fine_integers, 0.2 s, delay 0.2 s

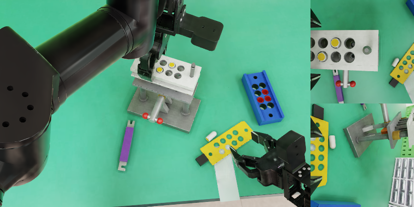R 446 -178 47, 75 47 -47, 53 -85 0, 62. L 589 35 194, -2 1 -100, -92 39 2, 73. Camera 150 52 831, 47 -2 -88, -5 -100 0
44642,-17820,4724,-23816,-6853,-14291,6214,58923,3486,19367,17232,-26162,-240,7335

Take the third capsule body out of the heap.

45538,-13670,4231,-23291,-8190,-13487,5495,57402,6174,28404,17802,-24893,60,7354
